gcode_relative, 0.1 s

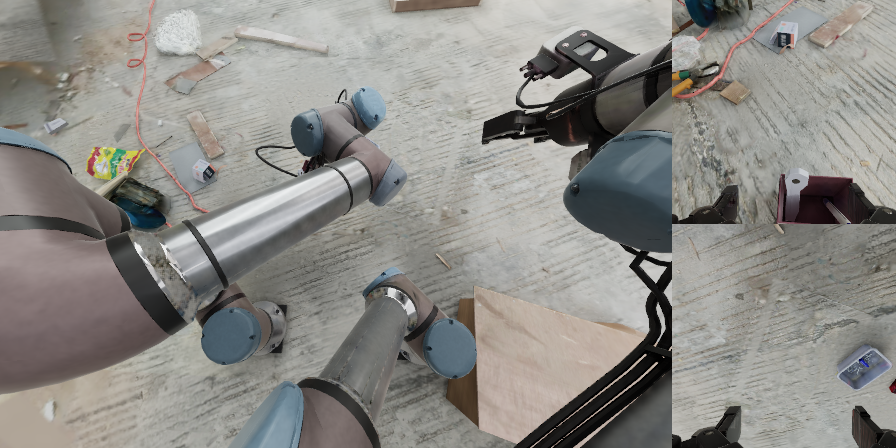R 378 -298 429, 49 -1 -87, -2 100 -2, 87. L 475 121 172, 9 55 -83, 98 -19 -2, 88. Camera 79 -3 754, 34 4 -94, 5 -100 -2

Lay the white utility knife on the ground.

T2 G91 G1 X0.3 Y0.6 Z-0.7 A0.0 B0.0 C0.0 S83.6
